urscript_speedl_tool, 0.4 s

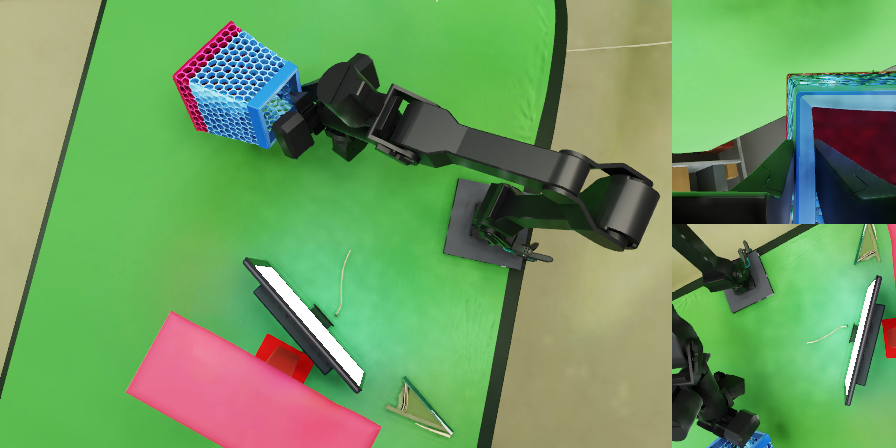R -59 828 275, -66 61 43, -68 -26 -68, 7. Camera 1005, 0 100 9, 100 0 0

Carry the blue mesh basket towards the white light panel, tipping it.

speedl(in_tool([0.044, -0.014, 0.033, -0.02, 0.00, -0.15]), a=5)
rq_move(255)
